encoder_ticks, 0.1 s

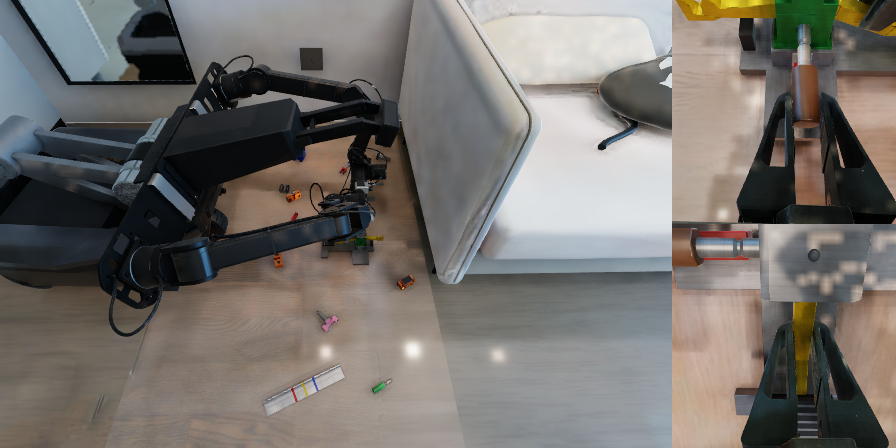R joints 50 123 -80 -40 -50 -1, 298 -4 47, 26 1 -97, 6 -100 1, 10. L joints -17 113 -78 -27 -42 78, 339 74 53, 5 -85 -52, -100 -6 0, 15. Camera 287 -663 980, -2 61 -79, 100 5 1
2616,3442,1140,1598,1480,2041,10,1852,3333,1155,1744,1572,2937,15

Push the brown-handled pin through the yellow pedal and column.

2616,3443,1140,1598,1481,2041,0,1845,3337,1143,1753,1573,2936,0
